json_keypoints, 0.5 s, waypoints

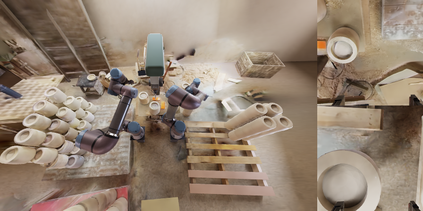R 430 -425 426, 0 0 -100, 1 100 0, 88. L 382 298 750, 48 2 -88, -1 100 2, 88. Camera -340 -8 1534, 51 -1 -86, -1 -100 0
{"right": {"points": [429.9, -424.8, 545.8, 429.5, -478.4, 425.7, 430.1, -370.8, 425.9]}, "left": {"points": [324.2, 295.3, 855.0, 381.8, 351.8, 751.1, 382.6, 244.2, 748.9]}}

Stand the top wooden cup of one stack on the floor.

{"right": {"points": [413.1, -425.3, 508.3, 412.7, -478.8, 388.2, 413.2, -371.2, 388.5]}}
